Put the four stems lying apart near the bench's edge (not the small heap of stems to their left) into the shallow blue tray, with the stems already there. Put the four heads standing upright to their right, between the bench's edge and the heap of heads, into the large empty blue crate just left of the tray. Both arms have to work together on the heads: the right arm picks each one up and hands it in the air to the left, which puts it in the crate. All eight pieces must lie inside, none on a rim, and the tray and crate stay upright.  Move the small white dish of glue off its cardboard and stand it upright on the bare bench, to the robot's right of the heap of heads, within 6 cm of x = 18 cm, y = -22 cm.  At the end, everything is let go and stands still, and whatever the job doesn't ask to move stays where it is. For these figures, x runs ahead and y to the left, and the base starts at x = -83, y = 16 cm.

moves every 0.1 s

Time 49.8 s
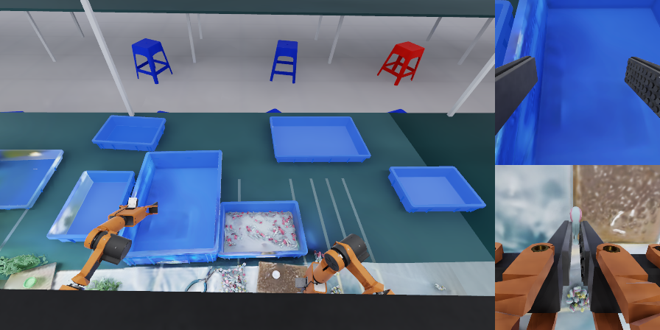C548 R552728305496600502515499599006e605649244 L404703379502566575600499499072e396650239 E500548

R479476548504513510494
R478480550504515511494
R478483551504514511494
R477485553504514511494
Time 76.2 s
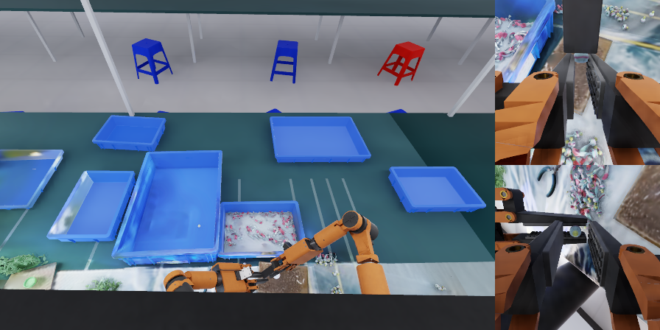C548 R519704311436575482571567521023e577648249 L518709310571567522529500404010e405652236 E500548

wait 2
R506497500
R512493500
R527496495500500498500 L495496499
R540500491501500496500 L489492499
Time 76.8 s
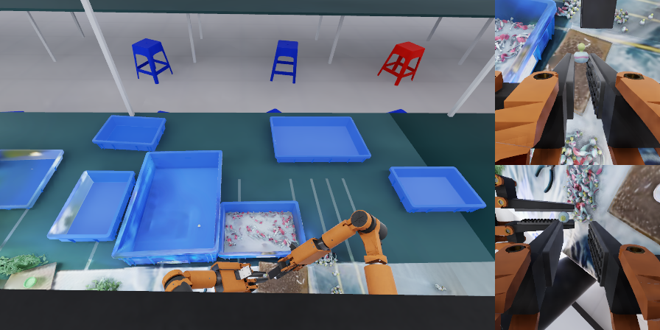C548 R527702309437576482573565522023e580648247 L517707310571567522530500404010e403652236 E500548

R550507484503501490500 L476490505
R556513479504502484500 L465488510499498501491
R558519476504503481500 L455490519498494504491e479498503
R557521476505503480500 L450493527497491506491
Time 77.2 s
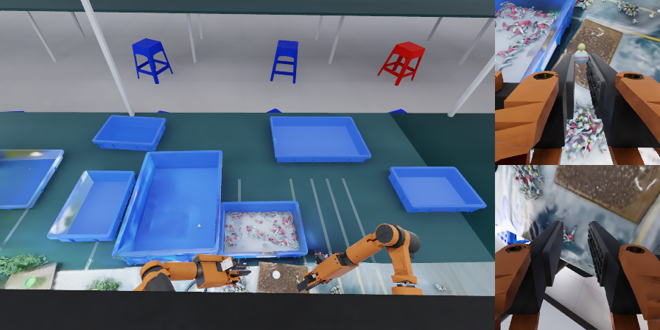C548 R551708300457589489587545522023e590650235 L500703316567570524536498407010e395651237 E500548

R556522474505502480500 L449497532495489507491
R556523474505503480500 L449499534495488507491
R555524475505503480500 L450500536495488507491
R554524475505502480500 L451501536495488508491
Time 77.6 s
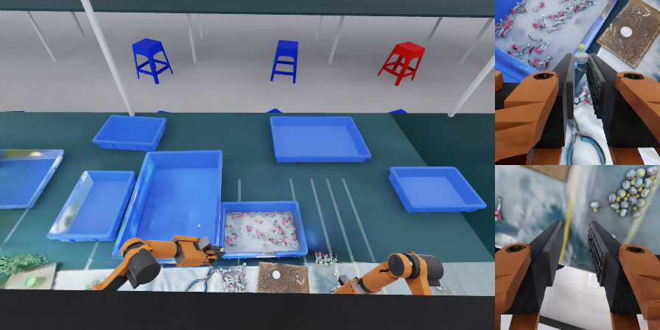C548 R575718290486599497597514520023e598649218 L478703331554579530553496415010e392650243 E500548

R544524479504502485500 L452502538495488508491
R534523483502501490500 L452503538495488507491
R518523491501500495500e509497489 L452504538495487507491
R504524498500500498500 L453506539495487508491
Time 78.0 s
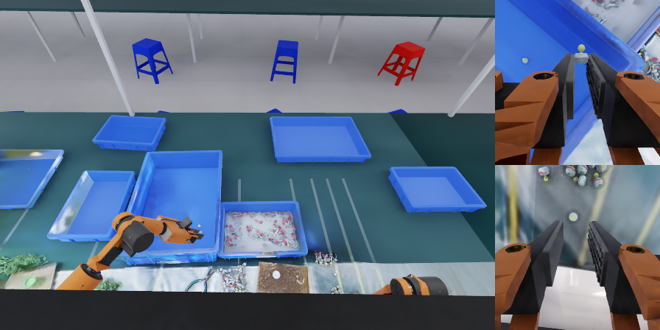C548 R586728284499600500598501519023e602646208 L457705348538587532569497428010e391648254 E500548

R498524502 L454507539495488508491e495492533
R496523503 L454509539495488507491e494490534
R496516502 L458513536497491505491
R497510501 L465517533498494504491
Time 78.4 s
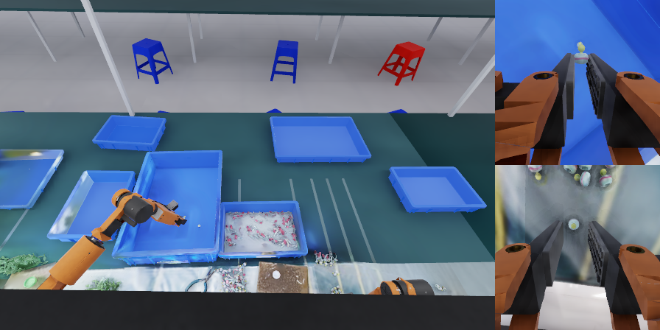C548 R585736284500600500598500519023e601647209 L439710364524592531580499440010e390644267 E500548

R499505501 L480524522498497502491
L494528514
L501537509
L505543508
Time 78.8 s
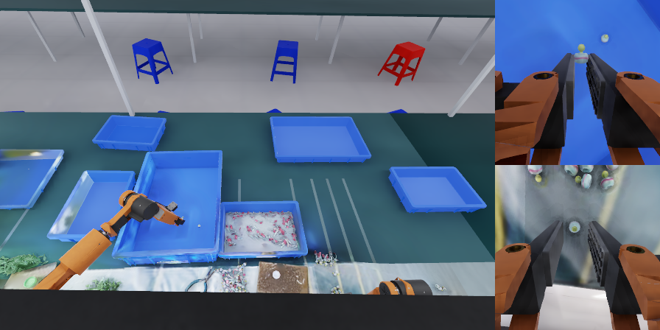C548 R585737285500600500598500519023e601647209 L436725370523593530581499441010e391643272 E500548

L505537506
L504528505
L502519504
L502513503
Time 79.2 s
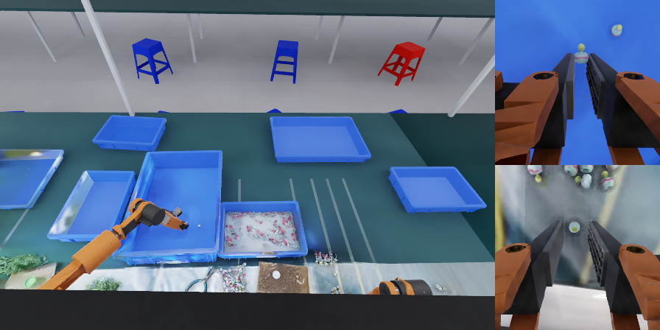C548 R585737285500600500598500519023e601647209 L437736372523593530581499441010e394642275 E500548

L501506502
hold
hold
hold
R499505500 L500501500500499501527
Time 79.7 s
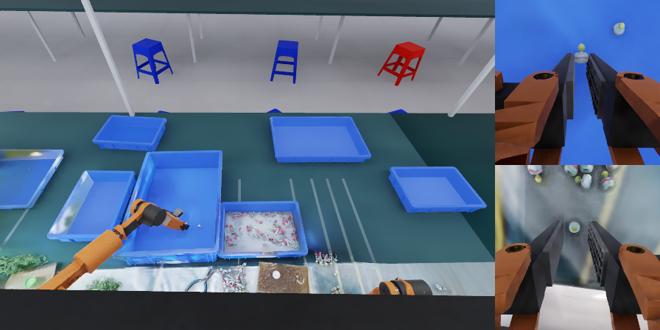C548 R585737285500600500598500519023e601647209 L437737372522593530581500441012e395642275 E500548

R499508500 L500501500500499500527
R499507500 L501500500500500500522
R500506500 L500500500500500500505
R500503500501500499477
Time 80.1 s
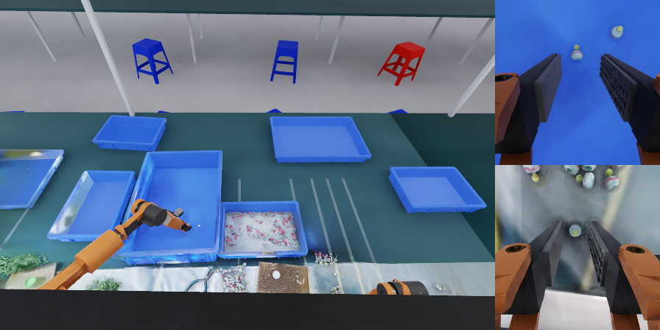C548 R585740285500600500598500519017e601647209 L438737372523593530581499441035e396642275 E500548

R500501500501500499477
R500500500500500500488
hold
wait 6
R499498500 L499494498
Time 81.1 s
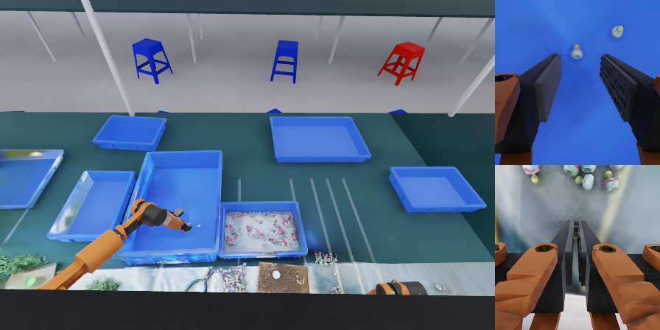C548 R585739285500600501598499519003e600647209 L438736372523593530581499441035e395642275 E500548

R499495500 L499488497
R499489501 L500476493
R498484501 L501466490
R493479504499500502497 L509458483
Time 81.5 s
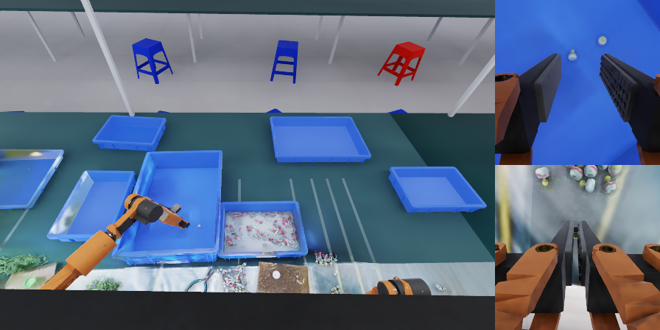C548 R584734285500600500598500520003e600647210 L438723369523592531581499442035e393644270 E500548

R489476507499500504497 L515455474
R482476513499499507497 L525461468502504498500
R476477515498499510497 L533468465504508496500
R472480518497499512497 L538478461504511494500
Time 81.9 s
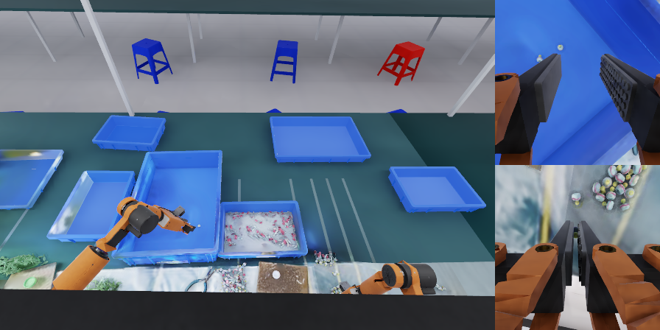C548 R575724290488599497597513520003e599649217 L450707355529590532576498435035e392647260 E500548

R469483520496498513497 L541485460505513493500
R467487521496498514497 L543492460505513493500
R467489522497498514497 L545495461505513492500
R467491521497498513497 L546499461505513492500
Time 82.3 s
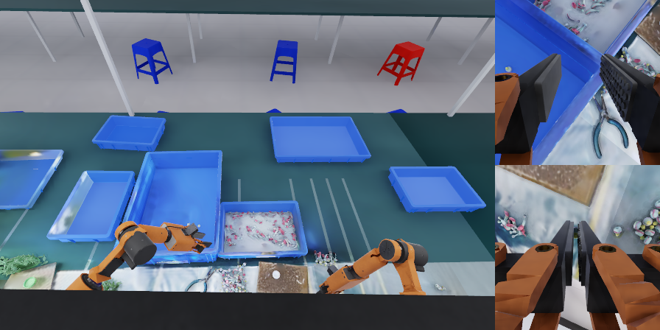C548 R561718299468594491592533522003e595650230 L469703338546583532561497421035e391649247 E500548

R466492522497498514497 L546501461505513492500
R466493522497499514497 L546501461506513492500
R466493521496499513497 L547501462506513492500
R465492520496498513497 L547502462505513492500
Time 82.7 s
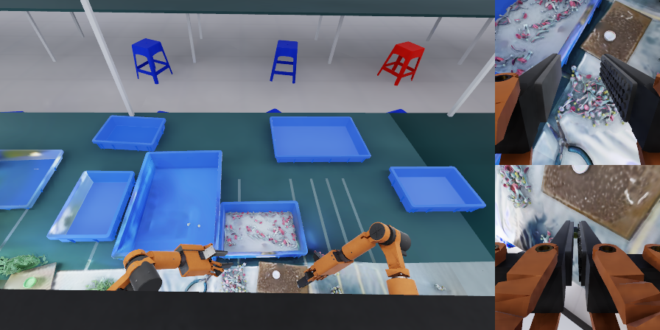C548 R547716308449585485582553522003e590650243 L490703321562574528543498410035e391650238 E500548

R465491520497498514497 L547502463505513492500
R469492517498499511497 L544503468504509494500
R472493514498499508497 L540503472502506496500
R477493510499499505497 L532504482501504498500e516502497
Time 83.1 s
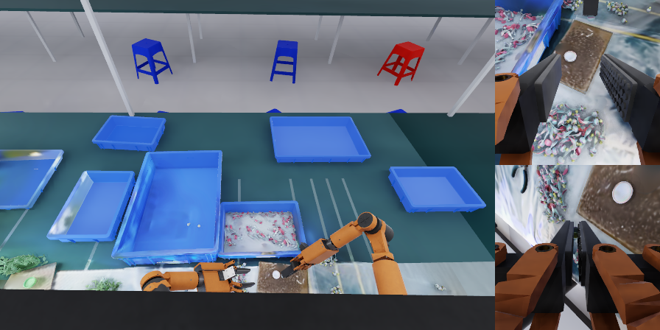C548 R534712314438576481573565522003e586648253 L507705308570567522530500405035e395651234 E500548

R481493506499500503497 L524506492
R483493499 L521508502
R485492495 L520510509
R487493493 L515508509
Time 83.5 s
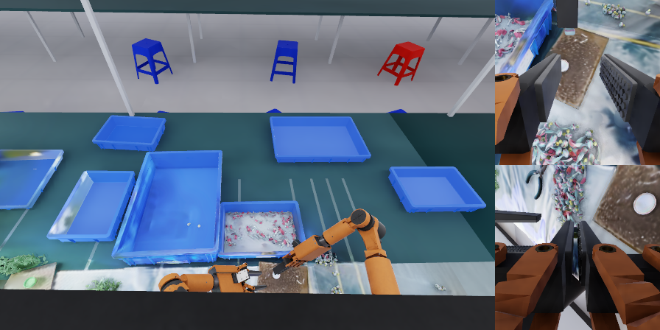C548 R527709315436574481571567521003e582647253 L516708308571567522530500404035e402652235 E500548

R488494493 L510505506
R490495495 L505502503500500500496
R492496496
R494497497 Le505500494
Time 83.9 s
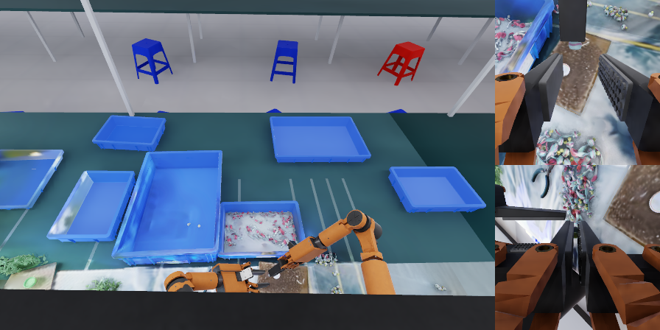C548 R523707313436574481571567521003e580648251 L518709310571567522530500404032e404652236 E500548

R495498497 Le506500494
R497499498
hold
hold
hold
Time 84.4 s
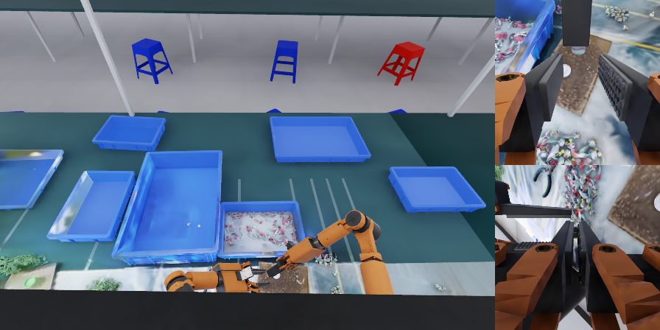C548 R522706312436574481571567521003e579648251 L518709310571567522530500405031e405652236 E500548

R498499499
R495497498
R494497497
R495497497
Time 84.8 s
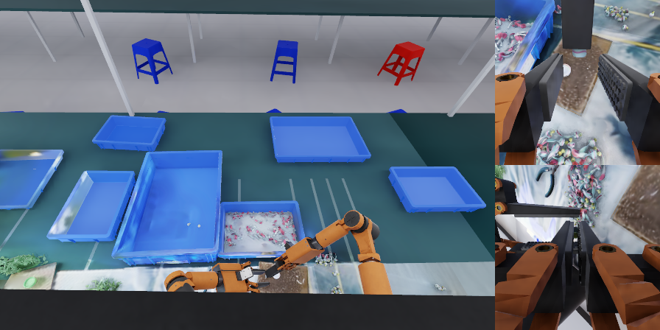C548 R520705311436574481571567521003e578648250 L518709310571567522530500404031e405652235 E500548

R496498498
R497499499
R498500500
hold
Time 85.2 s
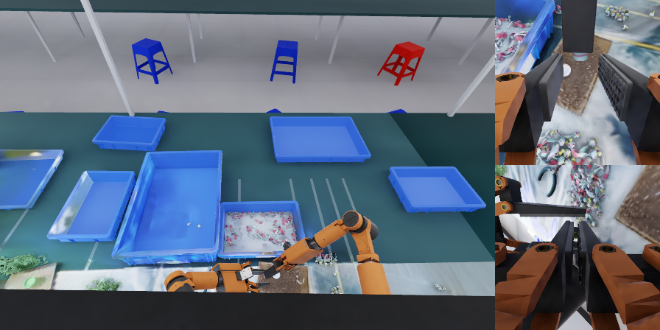C548 R519704311436574481571567521003e577648250 L518709310571567522530500404031e405652235 E500548

hold
hold
L500501500500500500469
L500501500500500500469
L500500500500500500482
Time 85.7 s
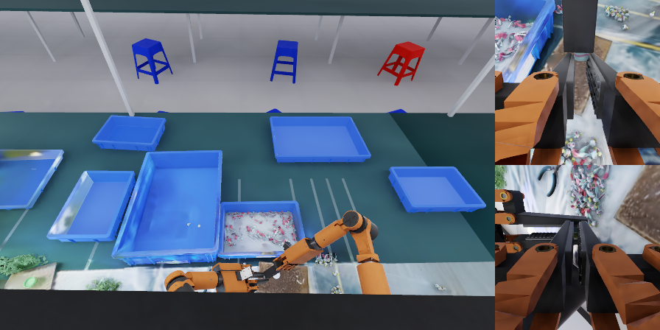C548 R519704311436574481571567521003e577648250 L518709310571567522530500404010e405652235 E500548

L500500500500500500491
L500501500500500500491
L500500500500500500491
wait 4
R500500499500500500521
R500500499500500500521
R500500500500500500517
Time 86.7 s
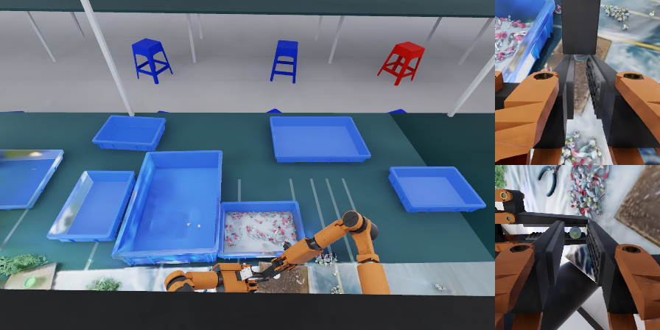C548 R519704311436574481571567521021e577648250 L518709310571567522530500404010e405652235 E500548

hold
hold
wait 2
R506497500
R512494500
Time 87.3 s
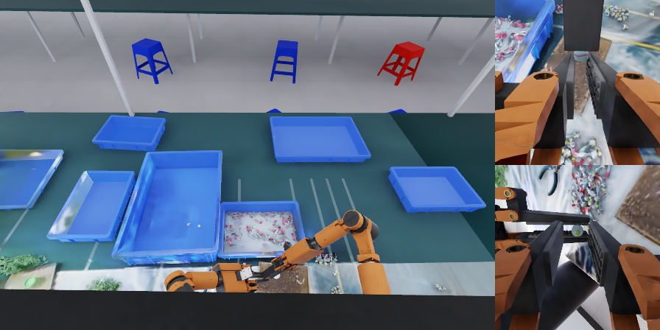C548 R520703310436574481571567522023e578648249 L518709310571567522530500404010e405652235 E500548

R525496496501500498500 L495497499
R537498490501500497500 L490492499
R548505483502501492500 L477489504500499501491
R555511479503502487500 L466486509499497501491
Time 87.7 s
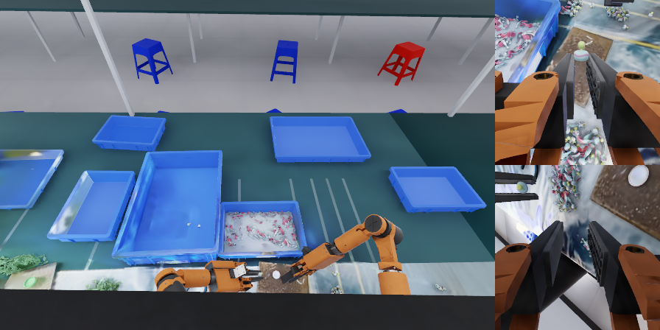C548 R537703305442580484577560522023e586649242 L511704311570568523531500405010e401652235 E500548

R556515476504502484500 L456489519497493504491
R556517475504502483500 L450492527495490506491
R556518474504503483500 L450494532495487507491
R555519474505503482500 L451497535495486509491
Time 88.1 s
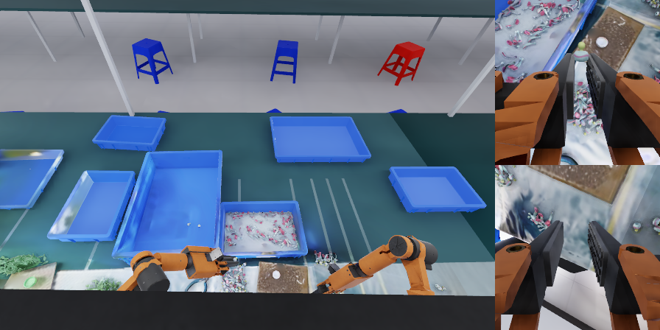C548 R561710295464593491590537522023e596650227 L490702323559576528547497412010e396651238 E500548

R554520473504502482500 L452499536494486509491
R554520474504502483500 L452500538494486508491
R553521475504502483500 L453502539494486508491
R551522474504502484500 L454503540494486508491
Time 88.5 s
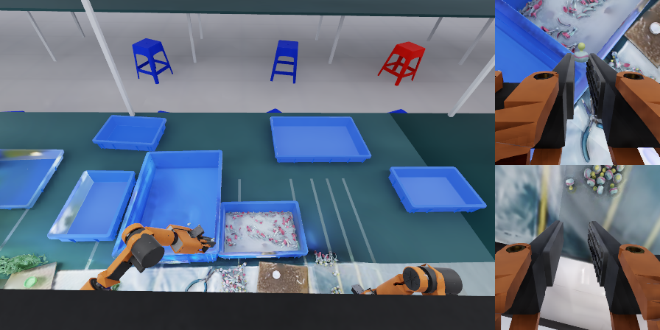C548 R584719284490599498597510520023e604647210 L469702339542585531565496424010e398650248 E500548

R540520480503501489500 L455506539495486508491e499495534
R531520484501501493500 L455509540495486508491e499493535
R515522492501501496500 L461516537495489507491
R502524498 L468521533496491506491
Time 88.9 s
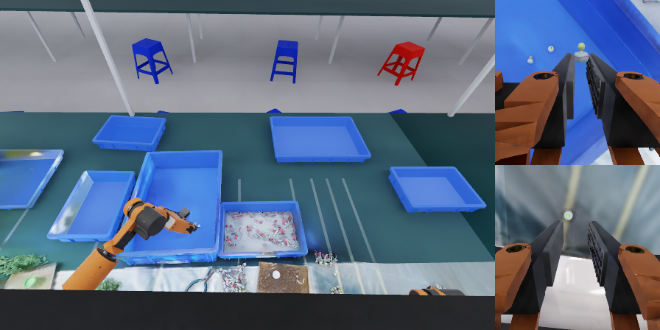C548 R595728278500600501598500518023e608643201 L451708356525592531579499438010e398648261 E500548

R497523501 L483529522498495503491
R496521502 L497535513499498501491
R497515502 L503542508
R498510502 L505547508
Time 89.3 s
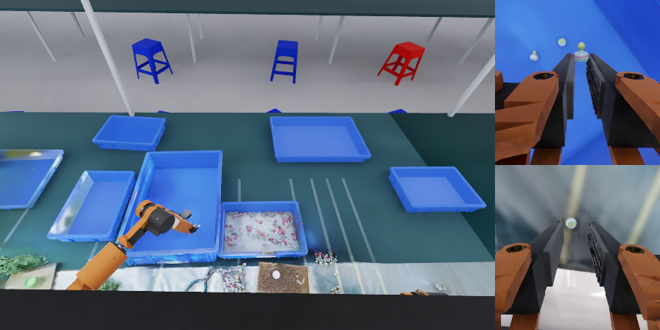C548 R594736279500600501598500518023e606644202 L450725362522593530581499441010e401646265 E500548

R499505501 L504539506
L503528505
L503519504
L502513503
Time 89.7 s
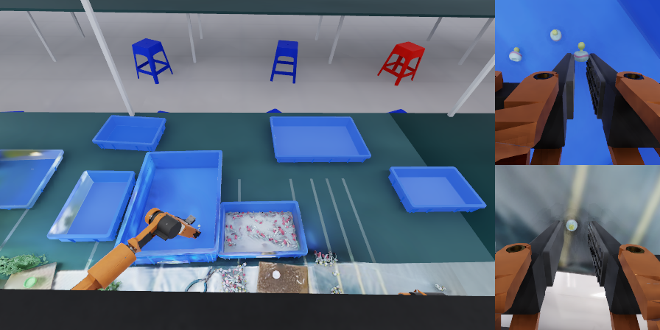C548 R594737279500600501598500518023e606644202 L451736363522593530581499441010e403646268 E500548

L501506502
hold
hold
hold
R498502501 L500500500500500500527
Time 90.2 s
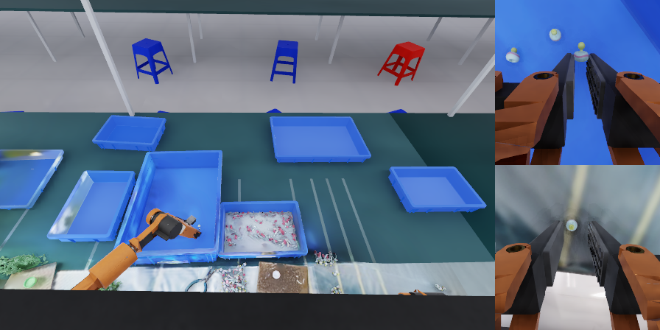C548 R594737279500600501598500518023e606644202 L451737363522593530581499441012e404646268 E500548

R496505502 L500500500500500500527
R497505501 L500501500500500500522
R499505501 L500501500500500500505
R500504500
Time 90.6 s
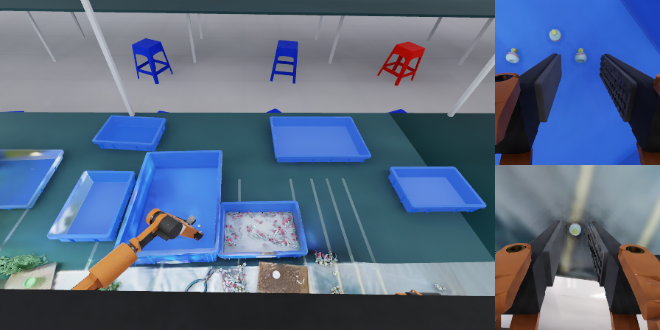C548 R593739279500600501598500518023e605645203 L451737364522593530581499441035e404645268 E500548

R500503500
R500502500500500499477
R499501500500500499477
R500500500500500500489
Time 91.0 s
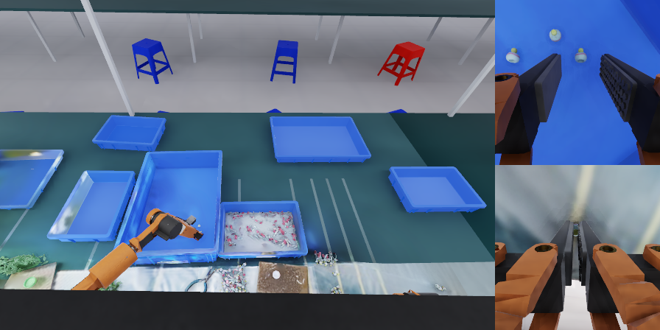C548 R593739279501600501598499519004e604645203 L451737364522593530581499441035e404646268 E500548

hold
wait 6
R500497500 L499494499
R499493501 L499487497
R497486502 L499475494
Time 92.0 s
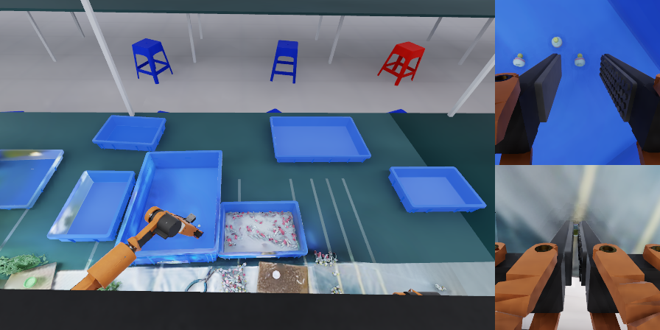C548 R592737279500600500598500519004e604645204 L452732363523592531581499441035e403646267 E500548

R495480503 L499465491
R488476508499499503497 L505457484
R481473512498499505497 L510451478
R473475517498499509497 L519456471502505497500
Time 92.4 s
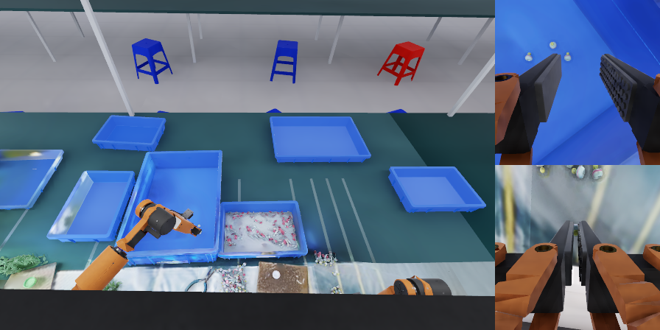C548 R586726283495600498598506520004e603646209 L454713356524592531580499440035e402648261 E500548

R467478521497498513497 L528462466505510494500
R465482523497498514497 L535474461505513493500
R463486524497499514497 L539483459506515492500
R462489524496498514497 L542492459506515491500
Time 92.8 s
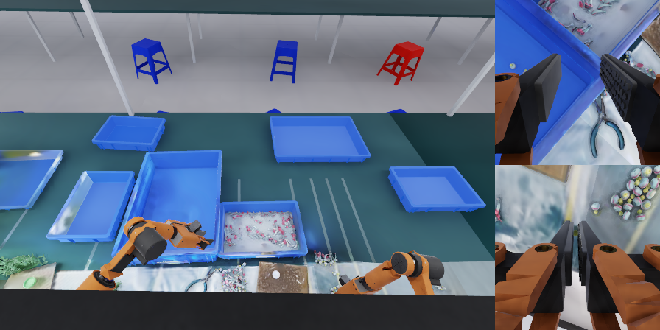C548 R570719293474596493594527522004e599649222 L470701340541585532566497425035e398650248 E500548

R462491525497498514497 L544498459506515491500
R461492525497498514497 L545502459506515491500
R461493525496498514497 L545504459506515491500
R461493525496498514497 L545504460506515491500
